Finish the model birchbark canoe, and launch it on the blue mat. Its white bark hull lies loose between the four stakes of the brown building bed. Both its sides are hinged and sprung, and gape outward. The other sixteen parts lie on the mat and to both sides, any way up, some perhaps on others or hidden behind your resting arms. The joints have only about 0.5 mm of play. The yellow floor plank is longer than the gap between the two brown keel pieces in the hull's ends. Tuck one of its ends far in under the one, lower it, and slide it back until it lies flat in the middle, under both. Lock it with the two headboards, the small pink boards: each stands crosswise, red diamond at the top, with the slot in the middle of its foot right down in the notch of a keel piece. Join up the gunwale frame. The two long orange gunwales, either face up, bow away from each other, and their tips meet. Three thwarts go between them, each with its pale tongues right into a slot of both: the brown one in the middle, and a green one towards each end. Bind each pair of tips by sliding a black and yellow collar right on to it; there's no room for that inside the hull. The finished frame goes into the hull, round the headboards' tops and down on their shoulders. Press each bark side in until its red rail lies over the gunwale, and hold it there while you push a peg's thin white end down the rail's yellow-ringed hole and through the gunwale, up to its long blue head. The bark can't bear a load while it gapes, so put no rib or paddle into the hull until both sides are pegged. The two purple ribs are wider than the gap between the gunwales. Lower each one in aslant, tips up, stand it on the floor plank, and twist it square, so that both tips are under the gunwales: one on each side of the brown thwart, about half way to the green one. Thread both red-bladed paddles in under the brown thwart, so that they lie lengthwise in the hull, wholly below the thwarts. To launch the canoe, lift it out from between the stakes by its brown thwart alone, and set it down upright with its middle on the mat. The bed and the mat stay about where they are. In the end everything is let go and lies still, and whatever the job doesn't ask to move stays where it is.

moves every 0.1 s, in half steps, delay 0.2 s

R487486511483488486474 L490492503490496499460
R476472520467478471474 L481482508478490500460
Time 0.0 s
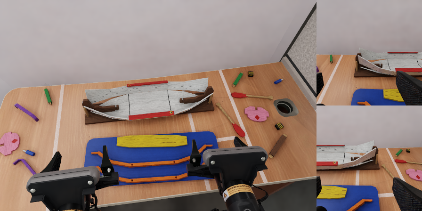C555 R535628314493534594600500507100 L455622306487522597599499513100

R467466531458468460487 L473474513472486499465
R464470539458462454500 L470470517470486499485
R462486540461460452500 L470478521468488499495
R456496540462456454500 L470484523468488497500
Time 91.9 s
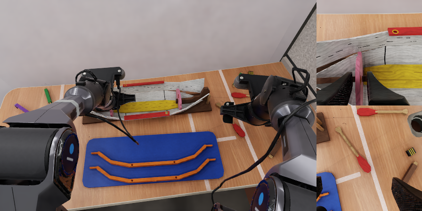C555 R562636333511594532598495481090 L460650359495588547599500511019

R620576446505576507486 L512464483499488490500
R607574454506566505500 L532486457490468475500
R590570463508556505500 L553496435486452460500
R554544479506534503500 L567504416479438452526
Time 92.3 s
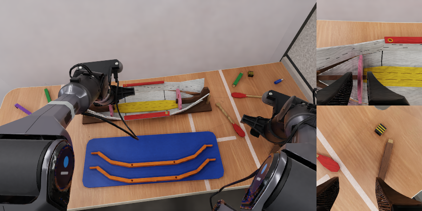C555 R579647324519594527584498446050 L461643358496588548599497516019

R527520493504516500500 L571512409475432449526
R508504501504506500500 L574514407473430451512
L574514407470430455500
L572516407466428458500
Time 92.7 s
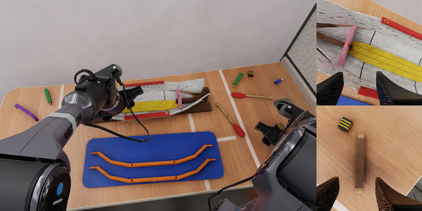C555 R588654320523594524573500432050 L471643346503592539585477548045

L572516405464428460500
L570518403459428464500
L570520403457428468500
L570522403452428473500
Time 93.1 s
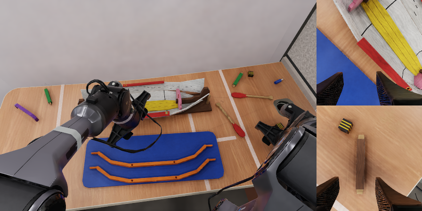C555 R588654321523594525573501431050 L484644333511596527552471580045

L570524401450428477500
L561526412455438483500
L550530423459448488500
L527524446472468495500
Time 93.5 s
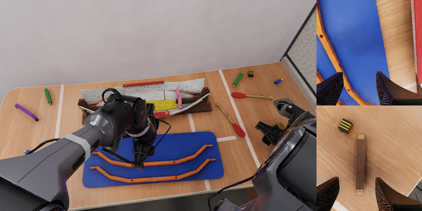C555 R588654321523594525573501431050 L496647319519598511512486598045

L511518467482484498500
L500512480490496501500
L498510484492500503500
L498510484494500503500
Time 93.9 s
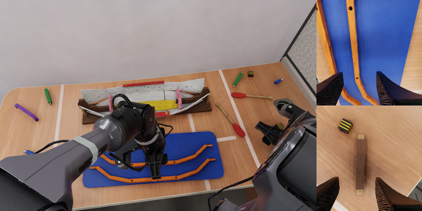C555 R588654321523594525573501431050 L501649313522597505493497600045

L496510483494500503500
L495508485494500503500
L497506492
L498502496
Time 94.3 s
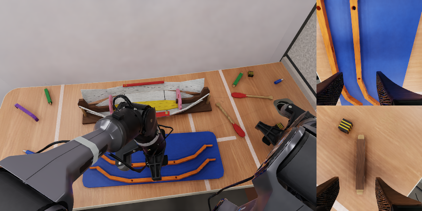C555 R588654321523594525573501431050 L501649312522598503493499600045

hold
hold
hold
hold
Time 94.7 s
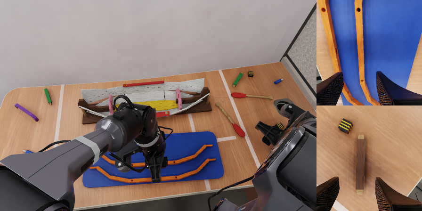C555 R588654321523594525573501431050 L501650311521598501492500600045

L484518500502502500480
L468538501502502500480
L468548503502502500491
L479548508
L493538509
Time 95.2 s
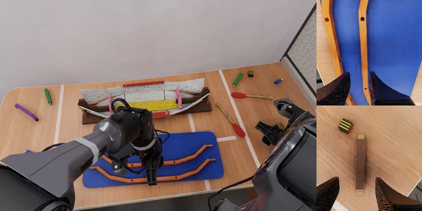C555 R588654321523594525573501431050 L497654309519598499494502600026

L499530508
L501518508
L501512508
L501506508
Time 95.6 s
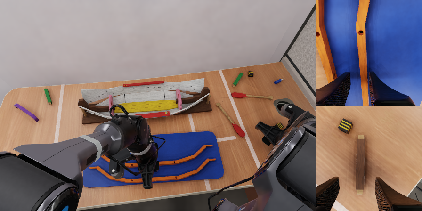C555 R588654321523594525573501431050 L496660309520598499495502600026

L499504508
L499502508
L499500506
L499500506
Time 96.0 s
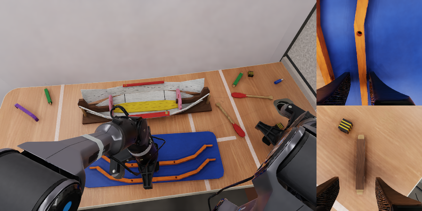C555 R588654321523594525573501431050 L496661309520598499495502600026

L499502506
L499502506502498498475
L500500504502498500475
L500500500500500500489
L500500498500500500493
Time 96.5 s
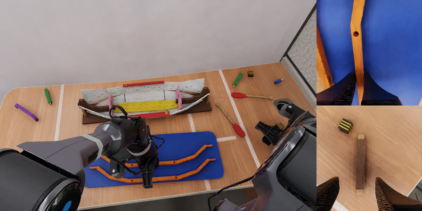C555 R588654321523594525573501431050 L496661310521598501494501600011

L500500498500500500493
L500502498500500500493
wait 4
R477478512498486498500 L500472500500504502493
R454454521496470496500 L500442500502510502493
R416430538497448494500 L499424508508538505493
R394414550495432491500 L501418514513564509493
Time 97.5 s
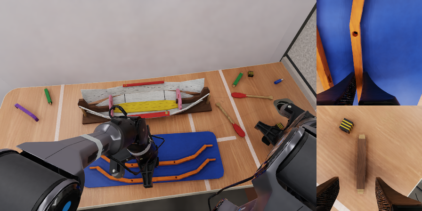C555 R587654321522594526574501433050 L496660310521598501494501600008

R382412556495424491500 L500434520517584512493
R376412556495422489500 L498448520519590512493
R418440534497446492500 L498460522517592512493
R460466514499472494500 L500466522517592512493
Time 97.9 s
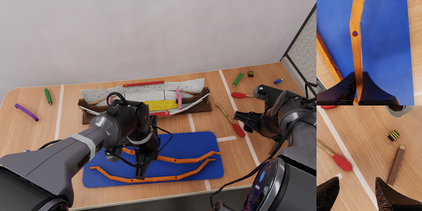C555 R569642330514594531593498464050 L496649313518598500526496597008

R492482501498490496500 L500472522515594512493
R498486500 L498478522513594511493
R500486500 L498484522511594513493
R500488500 L500486524511592513493
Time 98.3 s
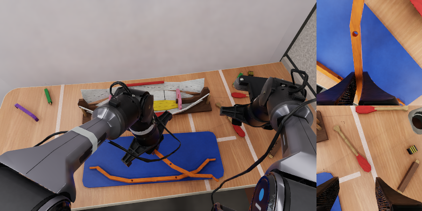C555 R562637333510594531598496480050 L495645316513599500569491572008

R500490500 L500488524509592513493
R500492500 L500488524509594511493
R500496500 L498490524507594513493
L498492524505594513493
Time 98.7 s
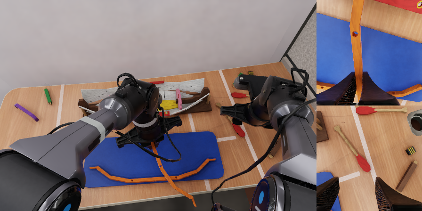C555 R562636333511594531598495482050 L495644319508600499595493529008

L497496526505592513493
L499496526503592512493
L499498526503592514493
L500500524501594514493
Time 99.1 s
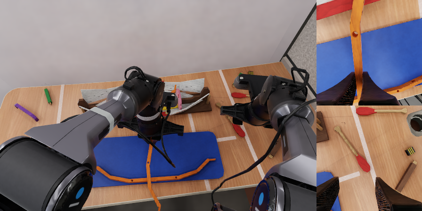C555 R562636333511594532598494482050 L495645323502600497598497478008

L499504526498592516493
L497506526496592516493
L497508526496592516493
L497512526494592518493
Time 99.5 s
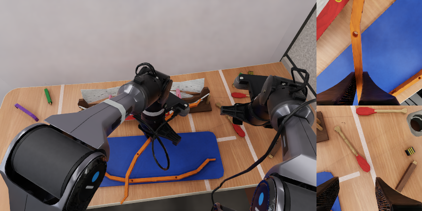C555 R562636333511594532598494482050 L495647326494600497575502433008

L499522526494592518493
L501530528492590517493
L502548524495568514493
L504562522499548510493
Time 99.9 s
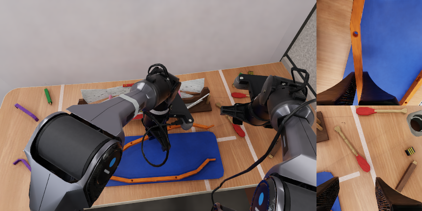C555 R562636333511594532598494482050 L494652329485599496533501406009

L504544519504526504493
L503522512504514502493
L503500508502506500493
L501496506
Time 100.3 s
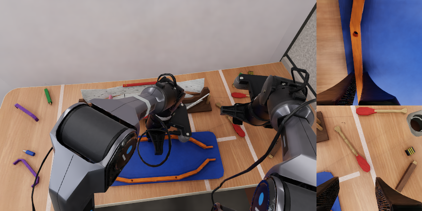C555 R562636333511594532598494482050 L494661331480598498509499400009

L501496506
L501496506
L501498506
L502498504
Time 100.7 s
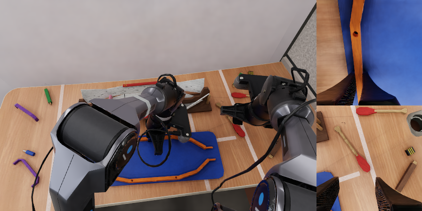C555 R562636333511594532598494482050 L494661331480598498508499400009

L502498504
L502498502
hold
hold
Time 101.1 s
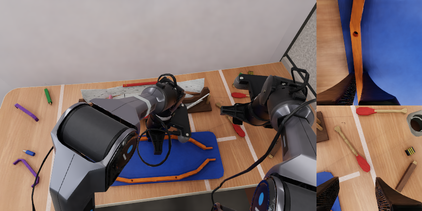C555 R562636333511594532598494482050 L494661332480598498506500400009

hold
L502498500502500500518
L502498500502500500517
L502498500500500500512
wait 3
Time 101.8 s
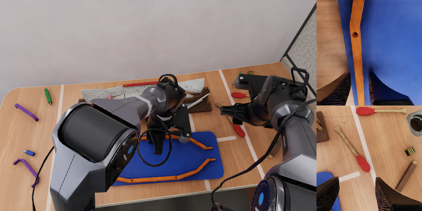C555 R562636333511594532598494482050 L494661332479598499506500400024

R544524480504528504500 L498478498
R586550462505554507500 L496456498
R616570449505572509500 L484454496502488498500
R620582446505578509500 L471462493505478494500
R603584452505568509500 L443468488509456489500
R588582461505560507500 L420470480512438485500
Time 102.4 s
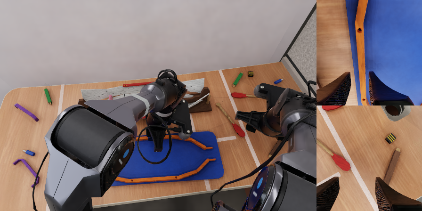C555 R575642327518594529590496457050 L494655333480598501508502400024

R553556477504536504500 L408470479516426483500
R525532488504520504500 L407472481518424482500
R507516495502510504500 L407474483520422482500
R500512496500506504500 L409474483520422482500
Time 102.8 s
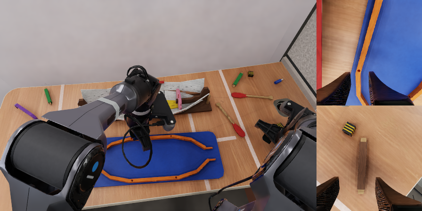C555 R589652322524594525574499433050 L480650330485599502540508409024

R498512496 L407474483522422484500
R498512496 L407474483522422484500
R498510496 L407476483524422484500
R498506498 L407476483524422484500
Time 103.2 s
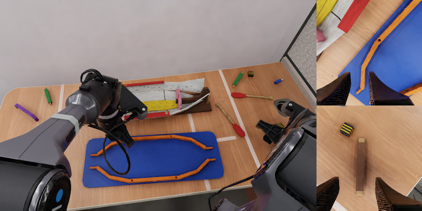C555 R589653321524594525573499432050 L464645327491599509575513435024

R500504498 L407476483525422486500
L407476485525422486500
L407476485525422486500
L407476485525424486500
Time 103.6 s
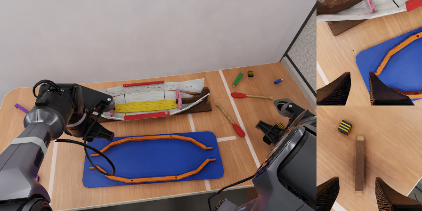C555 R589654321523594525572500431050 L448641325491598518596513476024

L409476485527426489500
L411476485527428491500
L443484490519452494500
L474492497511474495500
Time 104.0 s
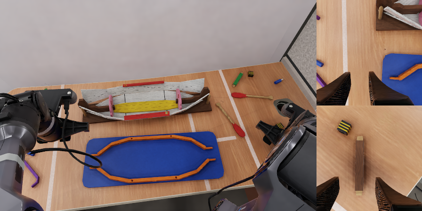C555 R589654321523594525572500431050 L432637322486596526598509519024

L496496502506490497500
L500498502504496498500
hold
hold
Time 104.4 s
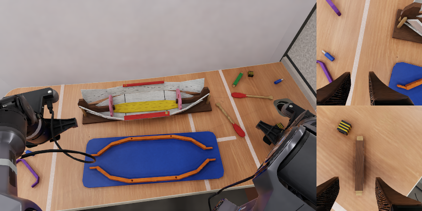C555 R589654321523594525572500431050 L427635321484595528594506534024

hold
hold
hold
hold
